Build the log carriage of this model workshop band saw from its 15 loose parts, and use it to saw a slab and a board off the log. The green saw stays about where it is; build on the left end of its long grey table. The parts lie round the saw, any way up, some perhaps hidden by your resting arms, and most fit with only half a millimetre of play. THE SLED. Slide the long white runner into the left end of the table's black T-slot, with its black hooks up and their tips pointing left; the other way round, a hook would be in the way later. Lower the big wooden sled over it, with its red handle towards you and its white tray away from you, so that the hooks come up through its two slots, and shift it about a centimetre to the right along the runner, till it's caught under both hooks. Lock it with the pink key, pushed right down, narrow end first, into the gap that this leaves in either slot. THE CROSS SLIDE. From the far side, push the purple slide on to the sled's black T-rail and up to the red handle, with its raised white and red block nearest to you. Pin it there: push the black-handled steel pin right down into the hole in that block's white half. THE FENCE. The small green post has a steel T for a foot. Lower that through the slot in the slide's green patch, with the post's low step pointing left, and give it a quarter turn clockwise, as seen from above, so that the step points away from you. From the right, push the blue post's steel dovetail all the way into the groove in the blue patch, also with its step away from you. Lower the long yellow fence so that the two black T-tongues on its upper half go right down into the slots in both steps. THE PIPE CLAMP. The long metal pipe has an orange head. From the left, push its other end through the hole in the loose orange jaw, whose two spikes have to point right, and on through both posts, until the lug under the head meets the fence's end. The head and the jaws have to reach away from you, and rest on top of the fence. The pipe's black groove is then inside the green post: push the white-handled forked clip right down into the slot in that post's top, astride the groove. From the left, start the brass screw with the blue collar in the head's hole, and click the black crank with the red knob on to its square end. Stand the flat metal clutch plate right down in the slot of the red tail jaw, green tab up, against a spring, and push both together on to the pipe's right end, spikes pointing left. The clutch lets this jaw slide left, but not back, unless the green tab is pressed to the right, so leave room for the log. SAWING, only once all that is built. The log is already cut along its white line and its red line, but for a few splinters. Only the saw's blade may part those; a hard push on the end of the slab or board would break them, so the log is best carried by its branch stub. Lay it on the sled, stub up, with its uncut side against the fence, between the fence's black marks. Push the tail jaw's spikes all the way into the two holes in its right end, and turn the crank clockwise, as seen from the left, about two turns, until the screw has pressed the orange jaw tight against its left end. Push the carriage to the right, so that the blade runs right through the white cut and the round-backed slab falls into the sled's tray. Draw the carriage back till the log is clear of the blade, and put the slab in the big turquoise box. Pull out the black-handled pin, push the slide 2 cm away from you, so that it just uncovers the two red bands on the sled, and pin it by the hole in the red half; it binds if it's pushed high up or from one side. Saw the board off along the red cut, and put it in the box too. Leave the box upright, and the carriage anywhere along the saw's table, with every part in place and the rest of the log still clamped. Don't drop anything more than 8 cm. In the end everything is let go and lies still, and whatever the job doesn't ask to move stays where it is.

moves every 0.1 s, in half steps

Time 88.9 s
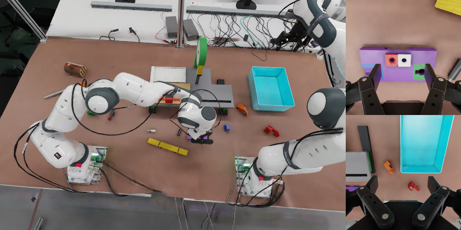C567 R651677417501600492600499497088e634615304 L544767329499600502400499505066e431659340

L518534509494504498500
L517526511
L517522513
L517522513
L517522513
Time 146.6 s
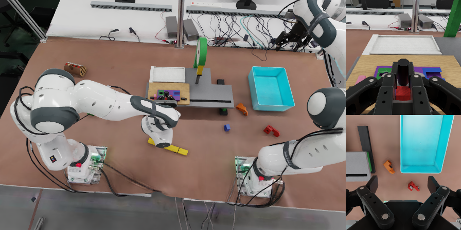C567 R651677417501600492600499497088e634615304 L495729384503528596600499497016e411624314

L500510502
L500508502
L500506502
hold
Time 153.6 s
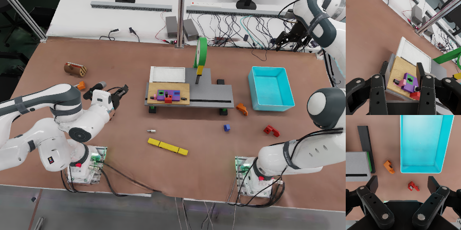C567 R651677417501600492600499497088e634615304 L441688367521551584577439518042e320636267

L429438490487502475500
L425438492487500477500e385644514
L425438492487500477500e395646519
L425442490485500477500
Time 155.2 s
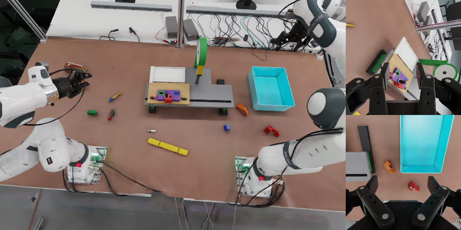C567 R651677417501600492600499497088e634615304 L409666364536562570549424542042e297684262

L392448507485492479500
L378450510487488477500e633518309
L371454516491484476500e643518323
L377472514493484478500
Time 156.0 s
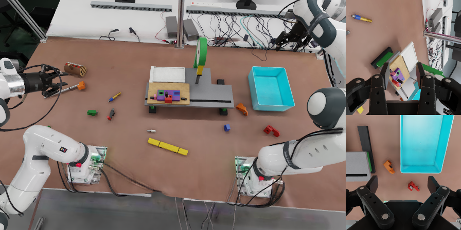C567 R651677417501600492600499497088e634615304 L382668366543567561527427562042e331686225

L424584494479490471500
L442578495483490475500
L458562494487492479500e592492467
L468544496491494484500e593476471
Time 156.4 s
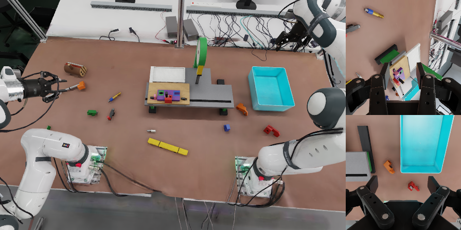C567 R651677417501600492600499497088e634615304 L375681365549567556516431570042e343688220

L466542498491492488500
L460552500488492491500
L462558502483492489500e578432490
L462568502479494485500e574412496
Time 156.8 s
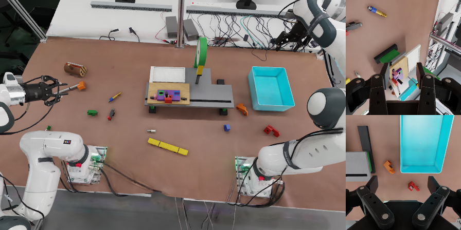C567 R651677417501600492600499497088e634615304 L373687364551566555509432573042e354687217

L456578504475492485500
L446590505473490485500
L446592505471490483500e549370520
L454600504471490483500e531364528
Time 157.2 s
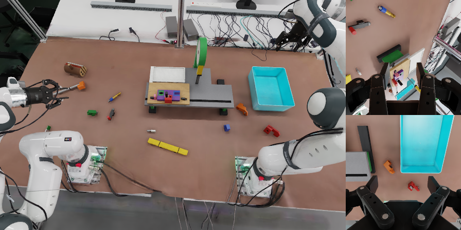C567 R651677417501600492600499497088e634615304 L368697364554567551501439579042e362678217

L456606504471490483500
L458614504471488483500
L460616502471488483500
L460618498471488487500
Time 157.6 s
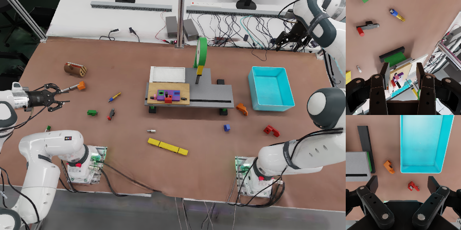C567 R651677417501600492600499497088e634615304 L363709365558567547491448585042e362667220

L464616498471490487500
L472610499471488485500
L472608499469488486500
L468614496465488490500
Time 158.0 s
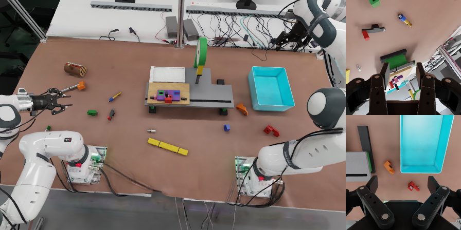C567 R651677417501600492600499497088e634615304 L361721366562565544483456588042e354663223

L460620492464488492500
L452620492462488494500
L445618491464488496500
L441612491464490498500
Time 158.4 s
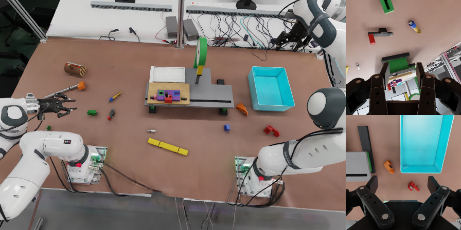C567 R651677417501600492600499497088e634615304 L361733366566564539475469592042e346652230

L437606491466490500500
L437604491468492500500
L439600491470492499500
L444610493468490500500
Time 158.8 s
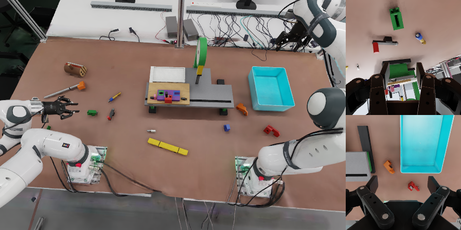C567 R651677417501600492600499497088e634615304 L359744367568564535470480593042e335645241

L448620495464488498500
L458620498464488498500
L466614500464490500500
L462584498472494505500
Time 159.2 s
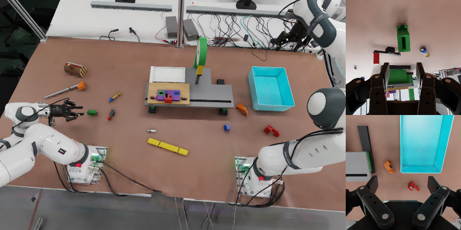C567 R651677417501600492600499497088e634615304 L360758368571563531466493594042e322642254

L456556494478496509500
L447534491485494511500
L445526489489492511500
L447524489489492511500
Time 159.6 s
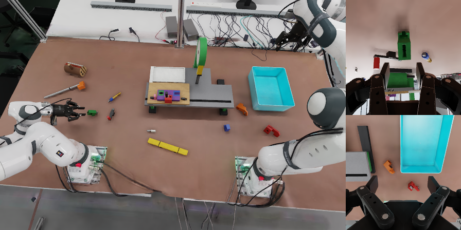C567 R651677417501600492600499497088e634615304 L361760369572564528467496594042e318641260

L449522489488494509500
L449522489488494509500
L449522489491494510500
L449522487491494510500
L451522486491494510500
L451522486491494510500
L451522486491494510500
L451522486491494510500
L451522488491494510500
L457522488490496508500
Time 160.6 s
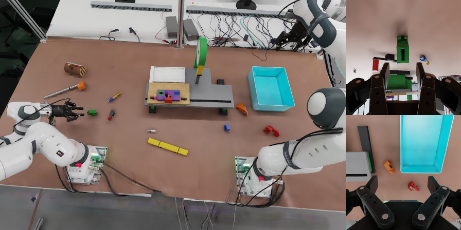C567 R651677417501600492600499497088e634615304 L358762368570565529464497593042e319641260

L469516490492498506500
L480512493494500504500
L486508495494500504500
L486508497
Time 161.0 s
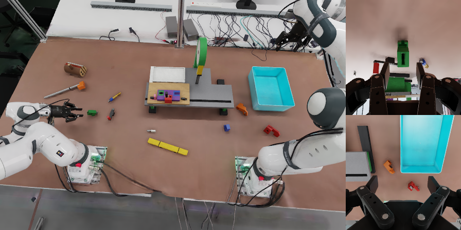C567 R651677417501600492600499497088e634615304 L356762367569567528464498593042e320639261

L486508497
L486508497
L488508497
L488506497
L488506499
L490506499
L490504500
L492504500
L492504500
L492504500
L492504500
L492504500
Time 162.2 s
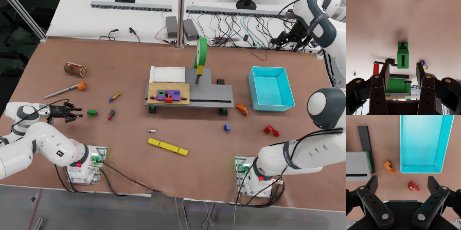C567 R651677417501600492600499497088e634615304 L355763367568567528464499593042e320639261

L494504500
L496504498
hold
hold
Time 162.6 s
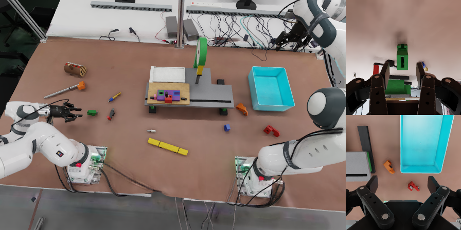C567 R651677417501600492600499497088e634615304 L354763367568568527464499593042e319638262

hold
L510510503
L518520507
L520524509
L520522507
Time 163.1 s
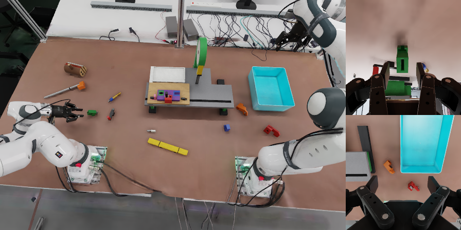C567 R651677417501600492600499497088e634615304 L356765368568568526464500593042e318639265

L516514505
L508508502
L504504500
L502504498
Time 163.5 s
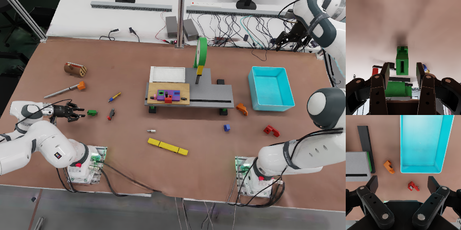C567 R651677417501600492600499497088e634615304 L357766368568569526465500594042e316639267

L502504498
L502504498
L502504500
L502502500
L504502500
L504502500
L504502500
L506502500
L506502500
L508504500
L510506501
L514508501
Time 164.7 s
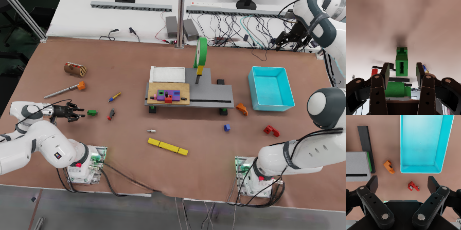C567 R651677417501600492600499497088e634615304 L357767369568569526464500593042e316639267

L516510501
L518510501
L518510501
L522512503
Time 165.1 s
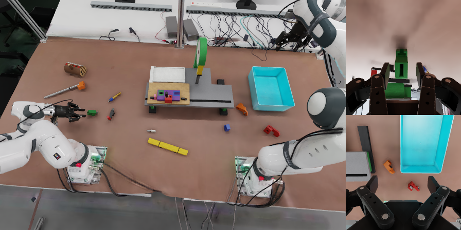C567 R651677417501600492600499497088e634615304 L358768369568569526464500593042e315640269

L524514505
L526516505
L528516505
L526512505
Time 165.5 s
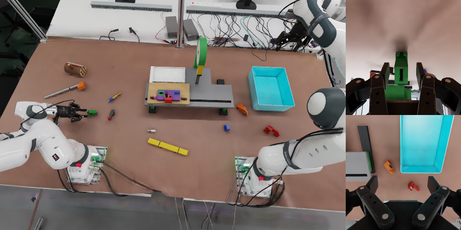C567 R651677417501600492600499497088e634615304 L360771370567569526464500593042e313640271

L524510505
L524508505e482522499
L522506505e482522495
L524506505504498496500
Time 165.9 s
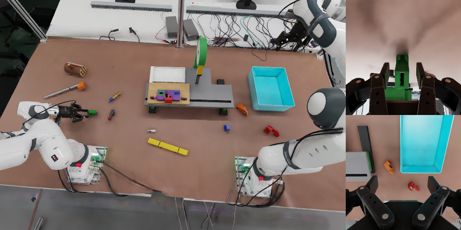C567 R651677417501600492600499497088e634615304 L361773370567570525465501594042e311641274

L522502507506498496500
L522498507506498496500
L520494509506498496500
L520492509506498496500
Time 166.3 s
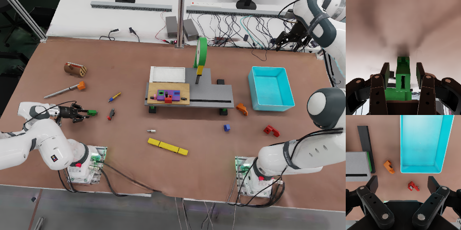C567 R651677417501600492600499497088e634615304 L361773369567570525464501593042e311641274

L520492509506498496500
L520492509506498496500
L520492509506498496500
L520492509506500496500
L518492509506498494500
L515492511506498494500
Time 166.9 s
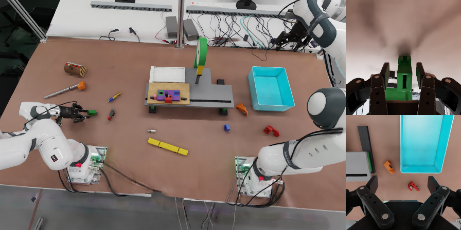C567 R651677417501600492600499497088e634615304 L362773369567570525465501594042e311641274

L511492511506498494500
L508494510506498496500
L508494510506498496500
L508494510506498496500
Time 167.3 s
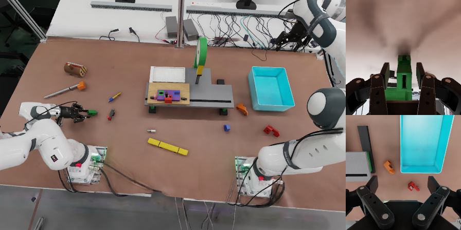C567 R651677417501600492600499497088e634615304 L362773369567570525464500593042e310642274

L508494510506498496500
L508492510506498496500
L508492508504498496500
L508492508504498496500
L508492508504498496500
L508492508504500496500
L508492508504500496500
L508492508506500496500
L508492508504500496500
L508492508504498496500
L508492508504498494500
L508492508504498494500
L508492508504498496500
L508492508506498496500
L508492508506500496500
L508492508506500496500
L508492508506498496500
L508492508504498494500
L508492508504498494500
L508492508504498494500
L508492508504498494500
L508492508506498494500
L506492508504500496500
L504494506
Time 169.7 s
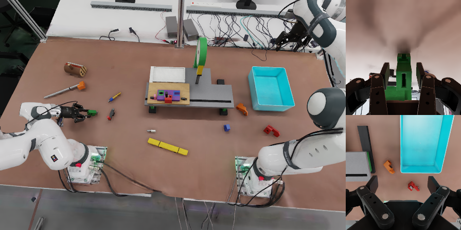C567 R651677417501600492600499497088e634615304 L363773370568569526464500593042e310643273

L500496504
L498496502
L498498502
L498498502
L498498502
L498498502
L498498502
L498498502
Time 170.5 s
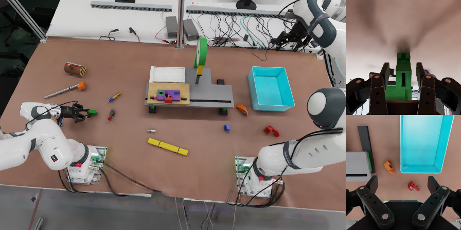C567 R651677417501600492600499497088e634615304 L364773370568569526464500593042e310643273

L498498502
L498498502
hold
hold
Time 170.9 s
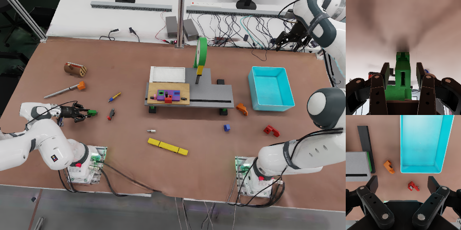C567 R651677417501600492600499497088e634615304 L364773371568568527464499593042e309643273

hold
L498500500500500500460
L498500500500500500460
L498500500500500500460
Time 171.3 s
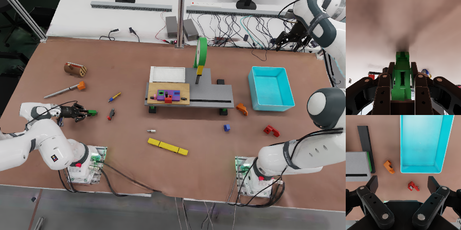C567 R651677417501600492600499497088e634615304 L364772371568568527464499593024e309644272

L498500500500500500475
L498500500500500500478
L500500500500500500478
L500500500500500500478
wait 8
L500484500
L500470500
L502440502500502502490
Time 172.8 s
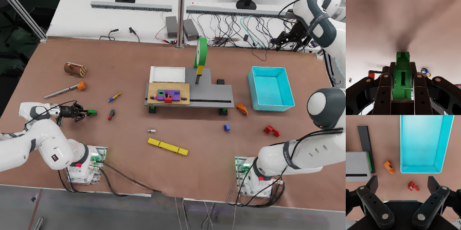C567 R651677417501600492600499497088e634615304 L363771371568568527464499593023e311643270

L506416504500502504490
L521390513499502512490
L535376520497504516490
L556368533497506520490
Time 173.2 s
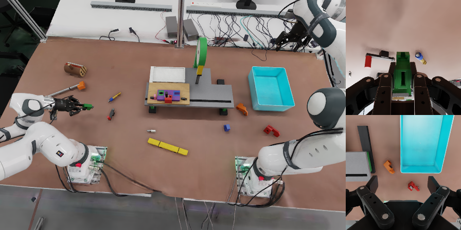C567 R651677417501600492600499497088e634615304 L363754375563573526466495594023e320638262

L570366543495508522490
L579372550495508520490
L585378552495508518490
L584392548495510514490
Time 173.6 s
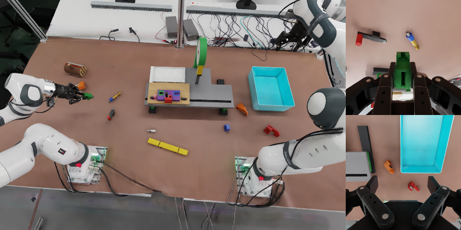C567 R651677417501600492600499497088e634615304 L370734384553581525469491595023e327635258

L586402544493510514490
L600416537491512512490e515458557
L612426532491512514490e521450567
L627442526489512517490
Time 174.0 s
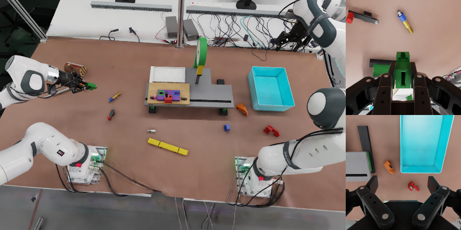C567 R651677417501600492600499497088e634615304 L382718391548584525473487596023e328632262

L633460521487512521490
L647480515483512523490
L659494514481514527490
L673508509482514531490
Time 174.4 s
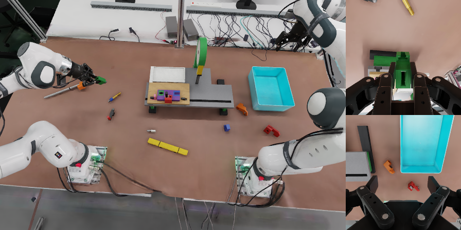C567 R651677417501600492600499497088e634615304 L401709394542588522478486597023e331626270

L684520505482514533490
L690530501480514535490e643410635
L694538498480514535490e661420634
L694544496480516535490
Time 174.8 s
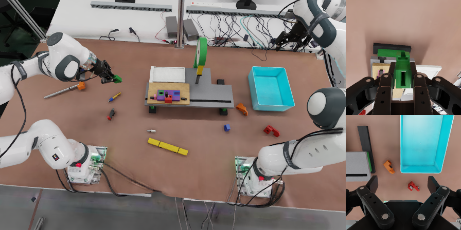C567 R651677417501600492600499497088e634615304 L425706394531594517485487598023e343617284

L696548496482516535490
L696552494480516533490
L696552490480514531490
L686558489479514529490
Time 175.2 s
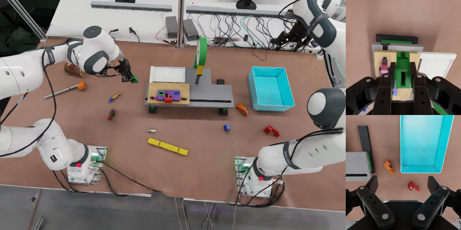C567 R651677417501600492600499497088e634615304 L450706394519597512493489599023e362612297

L678562487481514529490
L661570486481512527490
L649576483481512525490
L629584482483510521490
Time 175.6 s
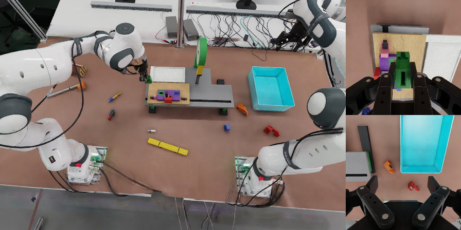C567 R651677417501600492600499497088e634615304 L469708395509599509498491600023e379612308

L615590478483510519490
L593598475483508517490
L577604472483508515490
L559606469485506511490
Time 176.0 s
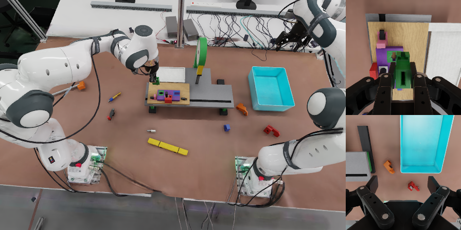C567 R651677417501600492600499497088e634615304 L479713396503600507501493600023e391615314

L544606466486504509490
L536596464486504507490
L534586464488504505490
L534574464488504503490
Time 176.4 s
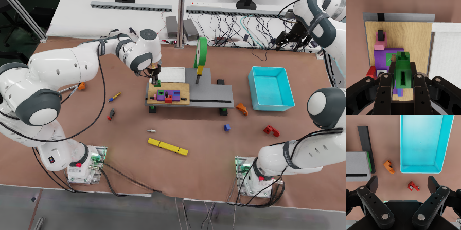C567 R651677417501600492600499497088e634615304 L480719397501600505502495600023e394617316

L534568464490504502490
L532564462490504502490
L532564462490504502490
L530564462488504503490
L530564462488504505490
L530564462488504505490
L530564462488504505490
L530564462488504505490
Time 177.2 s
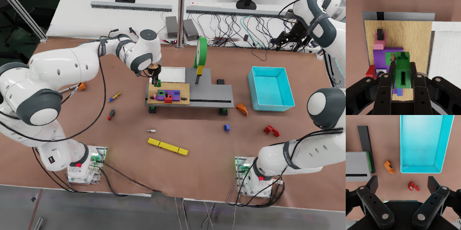C567 R651677417501600492600499497088e634615304 L481719397502600505502495600023e395617316

L530564462488504505490
L526560467490504504490
L517548479494504504490
L510530494
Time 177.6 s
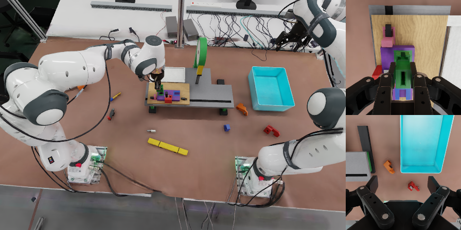C567 R651677417501600492600499497088e634615304 L484726392500600501503499600023e398618317

L502514502
L500506502
L498506502
L498508500
